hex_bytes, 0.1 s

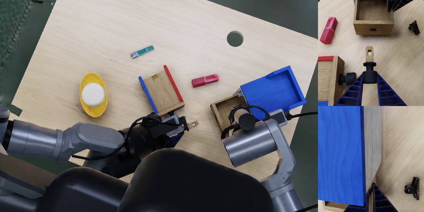R 224 1170 135, 14 95 27, 36 21 -91, 8. L 55 1161 121, 68 68 28, 39 -1 -92, 24. Camera 1226, 0 99 16, 100 0 0

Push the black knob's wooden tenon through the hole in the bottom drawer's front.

800800800800800800FD980580B85880B832802D4E
